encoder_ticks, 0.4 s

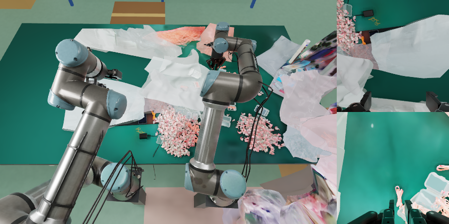R joints 81 -39 53 -95 -94 154, 776 -253 65, -16 -5 -98, 30 -95 0, 20. L joints 73 -125 111 -102 -82 -15, 373 313 420, 45 0 -89, 0 100 0, 87. Camera -154 31 1078, 49 1 -87, 5 -100 2
2974,1606,2656,962,975,3804,20,2880,621,3315,888,1110,1876,87

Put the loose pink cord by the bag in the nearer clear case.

2970,1617,2688,920,980,3837,20,2880,621,3315,888,1110,1876,87
